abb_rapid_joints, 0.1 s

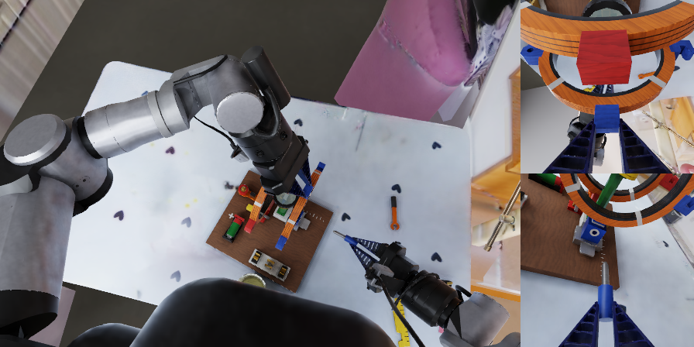R joints -42 -75 95 -92 132 35 62, 334 -203 89, 47 76 -44, 84 -24 50, 15. L joints -78 40 -56 -84 101 74 -41, 378 -50 265, -13 -48 -87, 96 -27 1, 24. Camera 140 -12 915, 36 8 -93, 23 -97 0
T_ROB_R: MoveAbsJ [-41.8,-74.7,95.1,-92.0,132.3,34.5,62.4], vmax, fine, tool0;
T_ROB_R: g_MoveTo 14.7;
T_ROB_L: MoveAbsJ [-78.0,40.4,-55.5,-84.0,100.6,74.1,-41.1], vmax, fine, tool0;
T_ROB_L: g_MoveTo 24.0;

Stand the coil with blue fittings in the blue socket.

T_ROB_R: g_MoveTo 0.0;
T_ROB_L: MoveAbsJ [-77.5,40.1,-55.9,-83.8,100.1,73.6,-40.7], vmax, fine, tool0;
T_ROB_L: g_MoveTo 0.0;
